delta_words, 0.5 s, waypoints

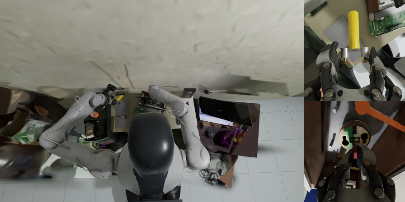R 4 1280 418, 0 100 0, -16 0 99, 7. L -310 1081 350, 36 91 22, 85 -23 -47, 58. Camera 1280, -1 95 31, 100 2 0

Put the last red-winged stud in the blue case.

R up 6 away 1 tipaway 1 cw 1 close 2 L right 0 tipaway 0 close 40
